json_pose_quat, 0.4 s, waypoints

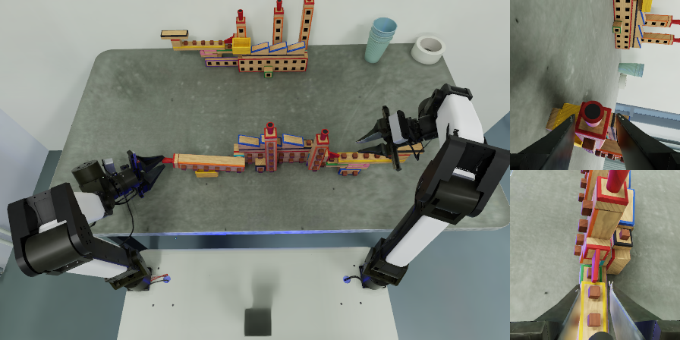R 307 -283 154, 9 77 -63, 98 3 18, 21. L 303 269 87, 68 -67 -28, 25 -15 96, 33. Camera -125 -9 823, 48 1 -88, -1 -100 -1
{"right": {"position": [0.307, -0.283, 0.154], "rotation": [0.247, -0.601, -0.673, -0.354], "gripper": 0.021}, "left": {"position": [0.303, 0.269, 0.087], "rotation": [0.560, 0.727, 0.336, 0.212], "gripper": 0.033}}

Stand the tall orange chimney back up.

{"right": {"position": [0.307, -0.283, 0.153]}, "left": {"position": [0.313, 0.261, 0.081], "rotation": [0.558, 0.727, 0.341, 0.212]}}
